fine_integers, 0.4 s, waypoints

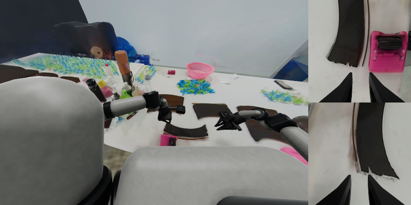R 335 -318 133, -2 53 -85, 100 2 0, 20. L 365 -24 160, -8 -36 -93, -98 17 2, 20. Base. Camera 63 61 632, 70 1 -72, 0 -100 -1
33517,-31764,13321,-18786,-19172,-5390,2036,36542,-2366,16050,18175,-21615,3290,2034,0,0,0

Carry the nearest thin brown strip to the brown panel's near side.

33040,-31556,10224,-17982,-19563,-5297,2686,34595,-6861,13560,18739,-21964,2824,2680,-2,1,0
